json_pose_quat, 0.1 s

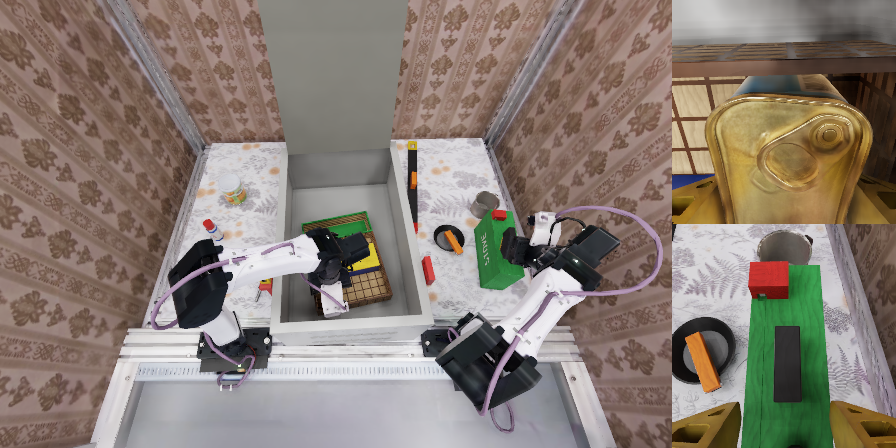R 214 -441 177, 70 -8 -71, -12 -99 -1, 44. L 140 43 67, -1 1 -100, -21 98 1, 54. Camera -108 3 845, 50 3 -87, 0 -100 -3
{"right": {"position": [0.214, -0.441, 0.177], "rotation": [0.019, 0.922, -0.057, 0.382], "gripper": 0.044}, "left": {"position": [0.140, 0.043, 0.067], "rotation": [0.005, 0.106, -0.994, -0.004], "gripper": 0.054}}

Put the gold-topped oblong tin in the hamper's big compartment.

{"left": {"position": [0.145, 0.039, 0.061], "rotation": [0.000, 0.106, -0.994, 0.006], "gripper": 0.014}}
